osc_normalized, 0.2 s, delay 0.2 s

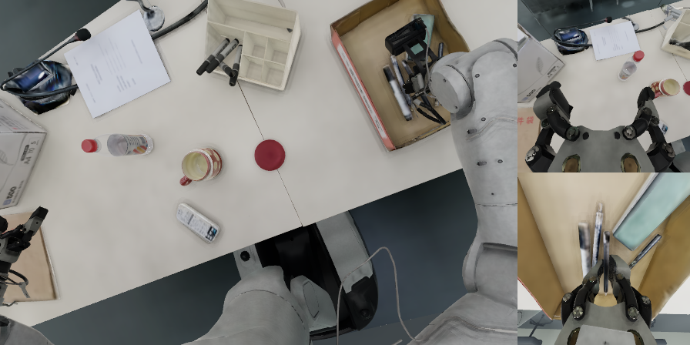R 392 -559 36, 22 -2 -98, 12 -99 5, 9. L 459 348 319, 78 -20 -59, -26 -96 -2, 120. Camera 349 -298 771, -3 24 -97, -39 -90 -21

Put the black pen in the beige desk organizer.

[0.136, 0.209, 0.226, 0.022, -0.242, -0.102, 1.00, 0.000, 0.000, 0.000, 0.000, 0.000, 0.000, -1.00]
